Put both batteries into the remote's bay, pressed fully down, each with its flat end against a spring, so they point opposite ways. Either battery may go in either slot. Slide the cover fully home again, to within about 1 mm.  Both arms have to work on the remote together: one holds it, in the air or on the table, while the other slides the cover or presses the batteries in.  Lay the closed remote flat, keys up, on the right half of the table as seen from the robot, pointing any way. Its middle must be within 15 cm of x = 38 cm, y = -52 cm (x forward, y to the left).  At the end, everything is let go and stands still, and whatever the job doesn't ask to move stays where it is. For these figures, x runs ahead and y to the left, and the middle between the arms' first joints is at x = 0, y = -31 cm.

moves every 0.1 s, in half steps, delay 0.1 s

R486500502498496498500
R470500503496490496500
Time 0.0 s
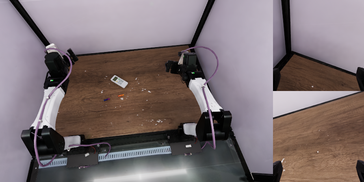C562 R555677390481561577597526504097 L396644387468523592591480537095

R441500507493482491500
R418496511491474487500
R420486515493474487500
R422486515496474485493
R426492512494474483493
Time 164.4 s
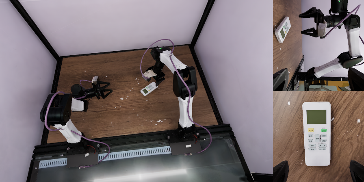C562 R525710380479597484439500579080 L458689358596500529499400502074

hold
R500504500
R498504500
R498504500
R500504500
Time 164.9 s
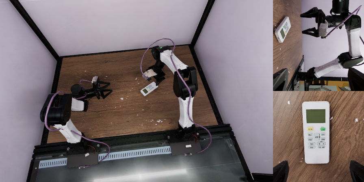C562 R525709380479597485439499579080 L458689358596500529499400502074

R500504500
R500504500
R500504500
R500504500
R500504500
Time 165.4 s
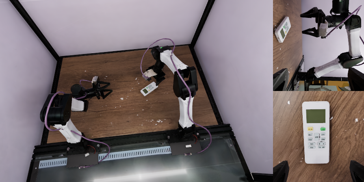C562 R525709380479597485439499579080 L458689358596500529499400502074

R500504500
hold
hold
hold
hold
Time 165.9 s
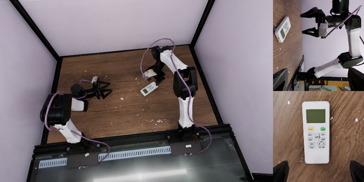C562 R525709380479597485439499579080 L458689358596500529499400502074

done
